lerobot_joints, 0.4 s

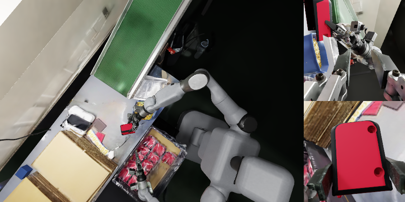R joints -143 -64 83 78 137 -10 -11, 622 100 157, 33 77 -55, 51 -63 -58, 72. L joints 16 -13 48 -92 -136 24 47, 497 227 242, 55 -83 7, -18 -3 98, 30. Camera 499 -93 1322, 3 -6 -100, -93 -37 0
{"right_j1.pos": -142.9, "right_j2.pos": -64.3, "right_j3.pos": 83.1, "right_j4.pos": 78.3, "right_j5.pos": 137.4, "right_j6.pos": -10.4, "right_j7.pos": -10.9, "right_grip.pos": 81, "left_j1.pos": 15.7, "left_j2.pos": -12.9, "left_j3.pos": 48.2, "left_j4.pos": -92.1, "left_j5.pos": -135.7, "left_j6.pos": 24.4, "left_j7.pos": 47.1, "left_grip.pos": 34}

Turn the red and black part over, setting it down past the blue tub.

{"right_j1.pos": -139.8, "right_j2.pos": -73.8, "right_j3.pos": 79.5, "right_j4.pos": 73.5, "right_j5.pos": 132.9, "right_j6.pos": -14.4, "right_j7.pos": -2.0, "right_grip.pos": 35, "left_j1.pos": 15.8, "left_j2.pos": -9.9, "left_j3.pos": 48.2, "left_j4.pos": -92.6, "left_j5.pos": -135.4, "left_j6.pos": 26.1, "left_j7.pos": 49.0, "left_grip.pos": 34}
